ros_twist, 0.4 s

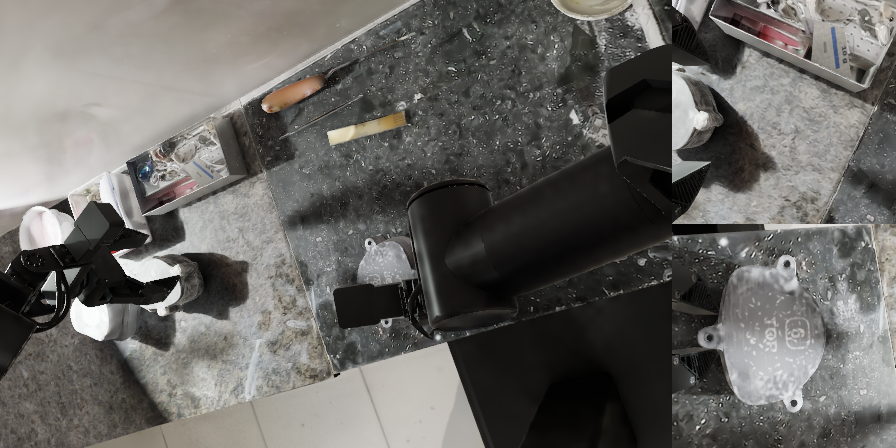R 208 4 23, 7 37 -93, 98 -18 0, 31. L 364 405 111, 0 0 -100, -90 -43 0, 84. Camera 246 -295 851, 9 45 -89, -31 -83 -46

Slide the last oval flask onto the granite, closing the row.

right_twist: {linear: {x: 0.013, y: 0.142, z: 0.000}, angular: {x: 0.25, y: -0.06, z: -0.18}}
right_gripper: {position: 0.031}
left_twist: {linear: {x: 0.000, y: 0.000, z: 0.000}, angular: {x: 0.00, y: 0.00, z: 0.00}}
left_gripper: {position: 0.084}
